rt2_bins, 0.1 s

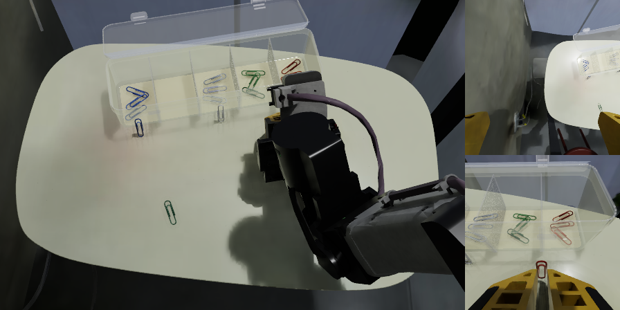R 331 -70 32, 83 15 -54, 19 -98 3, 7. L 268 277 319, 48 1 -88, 1 -100 0, 94. Camera 11 9 704, 37 -1 -93, 2 -100 2

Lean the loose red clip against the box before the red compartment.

0 128 128 128 128 128 128 244 128 128 128 128 128 128 0
